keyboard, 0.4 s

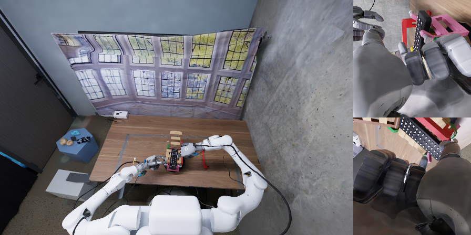R 66 1035 501, -10 96 24, 97 15 -18, 33, tips -55 -147 233, -51 -188 232, -23 -147 130, -4 -151 127, 16 -156 123. L -68 1067 478, 96 0 -26, 19 70 68, 35, tips -70 144 224, -69 187 224, -30 149 127, -9 149 125, 11 154 120. Camera 1293, 1 76 65, 100 -1 0

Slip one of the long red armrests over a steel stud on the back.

R> a6 f22 s15 k1 q7 l7 z2 L> z3
